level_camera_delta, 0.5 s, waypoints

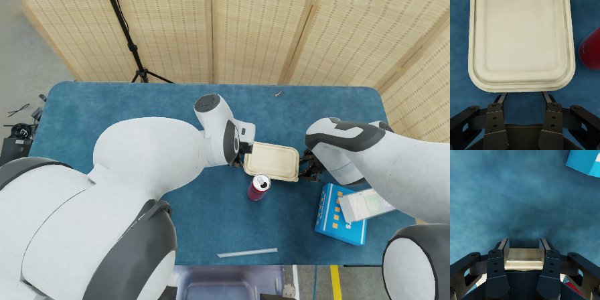R 291 805 284, -34 94 5, -16 0 -99, 41. L 75 803 325, 33 94 -7, -18 0 -98, 41. Camera 840, 2 92 40, 100 -2 0

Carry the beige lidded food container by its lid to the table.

R485500511500501499501 L520500500501497499501
